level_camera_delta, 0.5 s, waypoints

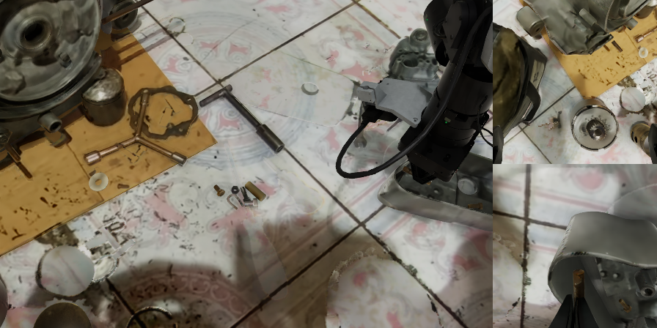R 261 620 371, 0 100 -7, 60 6 80, 4. L -332 415 271, 2 90 44, 100 -3 2, 98. Camera 714, 6 85 52, 100 -7 0

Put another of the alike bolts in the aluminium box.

R572490500507497501498 L500500500500500500500
